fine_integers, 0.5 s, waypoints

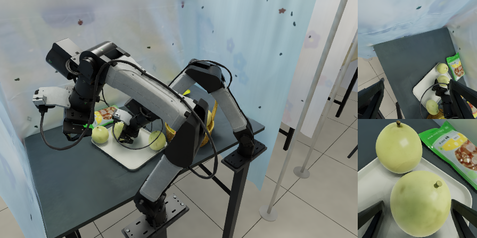R 436 101 46, 66 38 -65, 66 -72 24, 97. L 206 339 339, 51 27 -81, 82 -43 37, 98. Camera -384 459 719, 62 -53 -58, -65 -76 -1
43563,10084,4562,-25307,-11400,-12697,9728,20599,33859,33944,24309,16373,9334,9792

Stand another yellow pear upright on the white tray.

33646,4934,15034,-25437,-15912,-9215,9820,16778,35322,36031,22983,18087,10966,9796
